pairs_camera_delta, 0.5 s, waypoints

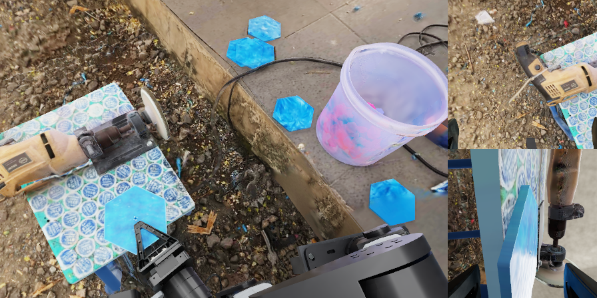R -128 145 519, -64 -63 44, -3 -55 -83, 61. L -401 -28 243, -18 -9 98, 97 -17 17, 98. Camera 553, 11 -38 -92

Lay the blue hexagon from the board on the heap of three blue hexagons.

R: position x=+14 y=+16 z=-3 rotation rx=+2.3 ry=+1.3 rz=-0.9 grip=-19 | L: position x=+0 y=+0 z=+0 grip=+1
